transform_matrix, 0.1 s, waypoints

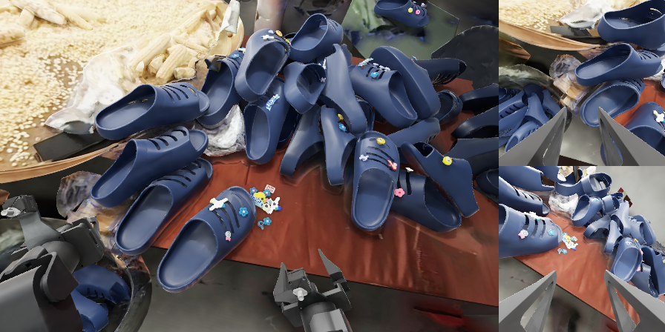R 477 -116 154, 89 -8 -45, 15 -87 46, 73. L 581 289 159, 72 8 -69, 28 -94 19, 47. Camera 407 60 645, 50 -17 -85, -13 -98 12
right matrix: 0.427 0.150 0.892 0.477 0.479 -0.874 -0.083 -0.116 0.767 0.462 -0.445 0.154; gripper: 0.073
left matrix: 0.634 0.282 0.720 0.581 0.328 -0.941 0.080 0.289 0.700 0.186 -0.689 0.159; gripper: 0.047

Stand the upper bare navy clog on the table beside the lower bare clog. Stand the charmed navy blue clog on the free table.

right matrix: 0.432 0.228 0.873 0.496 0.631 -0.767 -0.112 -0.054 0.644 0.599 -0.475 0.151; gripper: 0.059
left matrix: 0.686 0.367 0.628 0.641 0.408 -0.909 0.086 0.313 0.602 0.197 -0.773 0.141; gripper: 0.026
